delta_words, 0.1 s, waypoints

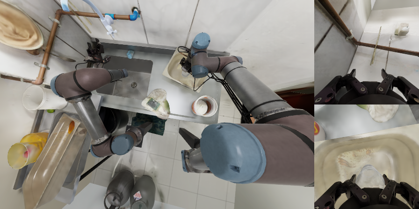R 193 703 356, 4 100 4, -78 1 63, 88. L -544 585 568, -13 -29 95, 96 -28 5, 88. Camera 773, -7 99 11, 100 7 0

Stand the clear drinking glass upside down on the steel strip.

R right 0 tipaway 0 close 52 L right 0 tipaway 0
